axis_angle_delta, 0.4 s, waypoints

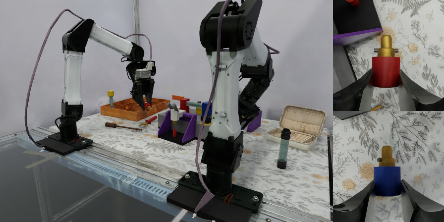R 309 -263 86, 35 50 -79, 90 -42 13, 28. L 246 109 125, -28 -66 -70, -88 46 -8, 28. Camera -482 -471 350, 81 53 -26, 55 -84 -1

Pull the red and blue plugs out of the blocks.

right position: -1.4 -1.2 -3.4; rotation: -0.11 0.81 -0.57 7.8; gripper: 0.0
left position: -4.9 -0.8 -3.2; rotation: 0.53 -0.39 -0.75 12.9; gripper: 0.0
